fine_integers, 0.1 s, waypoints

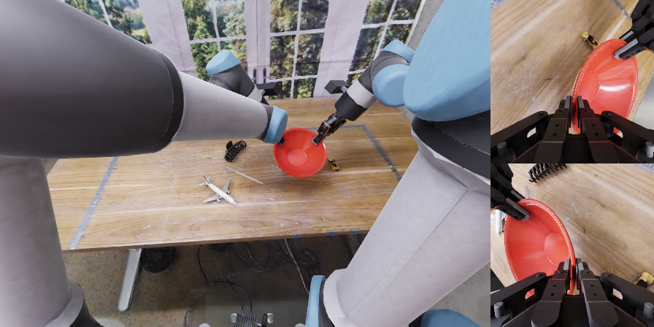R 534 -225 158, 6 45 -89, 60 -73 -33, 7. L 547 -100 153, -5 -56 -83, -72 -55 42, 7. Camera 0 46 623, 69 -5 -72, -8 -100 -1
53382,-22544,15763,-25647,-8408,-2784,692,54693,-9980,15339,23478,-10301,2538,672

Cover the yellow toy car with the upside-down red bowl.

53899,-23590,17963,-26494,-10218,-7889,0,55393,-11241,16739,22451,-11706,7979,0
